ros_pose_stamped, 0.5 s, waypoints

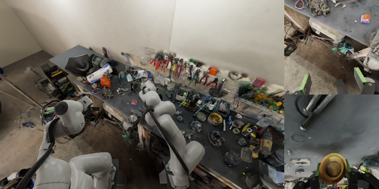R 623 -265 43, -31 -54 -78, 87 -50 0, 48. L 356 357 399, 50 0 -86, -1 -100 -1, 88. Camera -125 -31 1152, 63 -1 -78, -4 -100 -2
right_pose: {position: {x: 0.6231, y: -0.2652, z: 0.0429}, orientation: {x: 0.817, y: 0.473, z: -0.285, w: 0.166}}
right_gripper: {position: 0.0482}
left_pose: {position: {x: 0.3559, y: 0.3566, z: 0.3990}, orientation: {x: -0.965, y: 0.006, z: -0.261, w: 0.001}}
left_gripper: {position: 0.0876}

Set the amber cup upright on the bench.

right_pose: {position: {x: 0.6213, y: -0.2692, z: 0.0558}, orientation: {x: 0.857, y: 0.495, z: -0.123, w: 0.071}}
right_gripper: {position: 0.0079}
